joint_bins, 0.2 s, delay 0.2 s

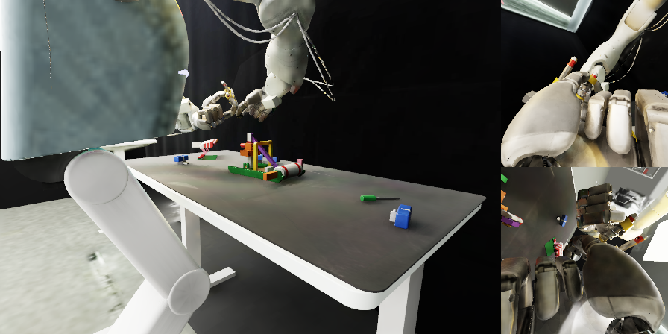R joints 94 -18 -23 64 -44 26 14, 450 87 207, -62 59 -52, -78 -48 40, 11, tips -33 -86 197, -30 -102 197, -18 -75 101, 2 -78 93, 20 -85 82. L joints 80 -56 -28 100 32 38 6, 388 60 266, 5 -70 71, 14 -70 -70, 17, tips -43 87 193, -43 113 194, -21 77 100, 0 79 94, 18 86 83. Camera -139 -683 200, 63 75 -19, 77 -64 0

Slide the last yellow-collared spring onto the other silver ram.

128 128 128 128 128 128 128 0 128 128 128 128 128 128 128 128 128 128 128 128 128 128 128 128 131 128 122 132 133 123 0 128 128 128 128 128 128 128 128 128 128 128 128 128 128 128
